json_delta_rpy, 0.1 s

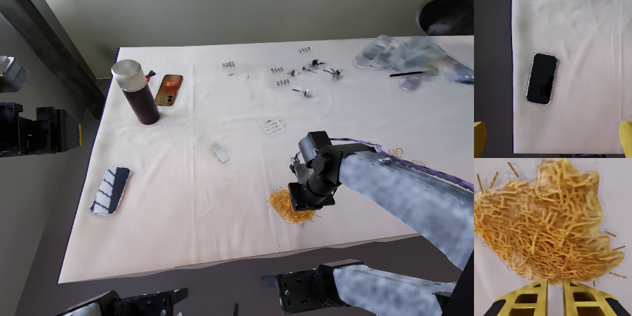R 199 -224 46, -4 1 -100, -3 -100 -1, 7. L 278 281 312, 44 0 -90, 1 -100 0, 93. Camera 57 3 584, 50 -11 -86, -12 -99 6

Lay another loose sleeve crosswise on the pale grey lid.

{"right": {"position": {"x": -9.9, "y": -9.0, "z": -4.6}, "rotation": {"roll": 0.2, "pitch": -0.1, "yaw": 1.9}, "grip": 0.06}}
